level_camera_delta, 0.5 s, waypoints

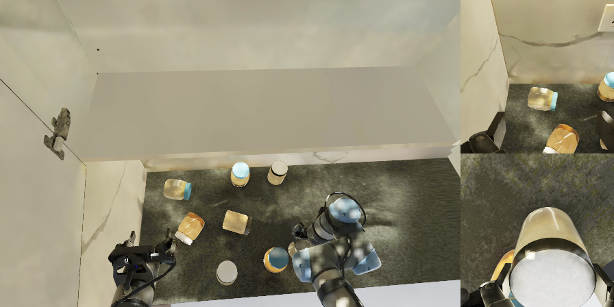R 312 978 181, -13 98 -15, 75 0 -66, 75. L -188 690 164, -7 55 83, 100 0 8, 87. Camera 1109, 3 86 51, 100 -3 0

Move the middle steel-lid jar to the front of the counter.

R540527419500500500481
